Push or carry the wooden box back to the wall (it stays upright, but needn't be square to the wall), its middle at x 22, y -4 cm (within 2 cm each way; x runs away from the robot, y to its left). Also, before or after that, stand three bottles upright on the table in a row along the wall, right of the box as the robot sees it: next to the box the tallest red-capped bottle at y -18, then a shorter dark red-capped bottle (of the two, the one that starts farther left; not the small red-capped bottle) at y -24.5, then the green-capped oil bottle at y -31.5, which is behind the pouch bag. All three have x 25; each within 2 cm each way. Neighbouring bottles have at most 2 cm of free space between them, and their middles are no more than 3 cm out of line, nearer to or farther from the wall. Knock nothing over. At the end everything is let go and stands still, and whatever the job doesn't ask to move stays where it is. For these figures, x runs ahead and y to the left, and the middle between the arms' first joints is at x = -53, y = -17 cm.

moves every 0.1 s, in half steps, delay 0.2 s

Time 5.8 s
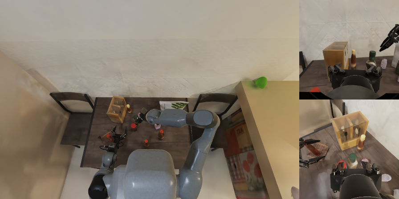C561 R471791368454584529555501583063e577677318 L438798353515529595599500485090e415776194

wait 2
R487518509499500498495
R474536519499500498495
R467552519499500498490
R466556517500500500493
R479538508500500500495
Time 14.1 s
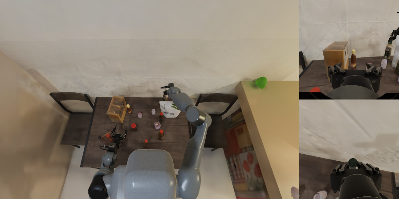C561 R539802440488584553598501520035e571692325 L438798353515529595599500485090e415776194

R504508495
R504510495
R504510495
R504508495
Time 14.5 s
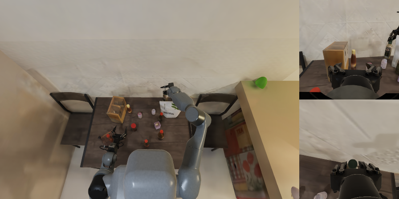C561 R539802441488584553598501519044e571691325 L438798353515529595599500485090e415776194

R502504496
hold
hold
hold
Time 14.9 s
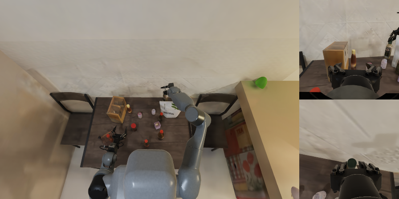C561 R539803440489584553598501519044e571691325 L438798353515529595599500485090e415776194

R500480486
R504460473
R503430460503496501500
R500416448503494501500
R478418436502484499500
R459426429502476499500
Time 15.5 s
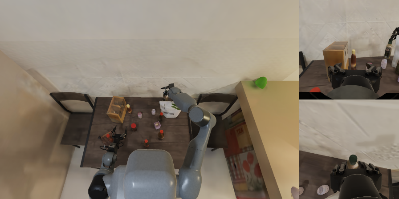C561 R539795433488585552598500521044e575683321 L438798353515529595599500485090e415776194

R454442432500476500500
R461454442500480500500
R463460450500482500500
R463464445500480500507
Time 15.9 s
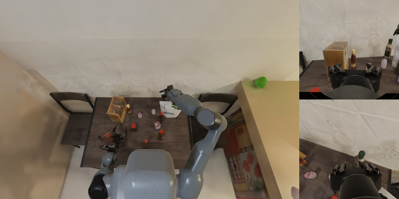C561 R531783419482585550593499536044e581671313 L438798353515529595599500485090e415776194

R463466443500478500507
R465470442500478500505e504460469
R469478439500478500500e502462470
R473484435499478498500
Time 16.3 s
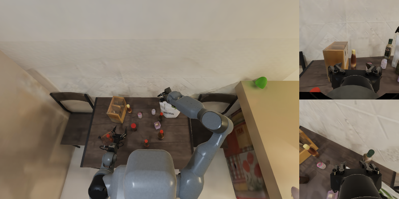C561 R523777408475585546587499549050e584664307 L438798353515529595599500485090e415776194

R471488433499478498500
R479496433499478498507
R482504431497476499507
R485510429496478500505
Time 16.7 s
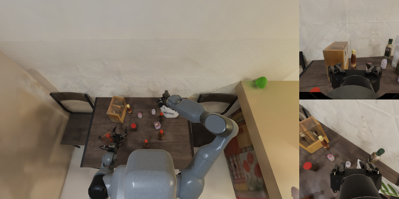C561 R517775394469586540578499563051e585659302 L438798353515529595599500485090e415776194

R487512430498480501505
R487512430498480501500e512488478
R487514428498480501500e510488479
R487512430500482500500
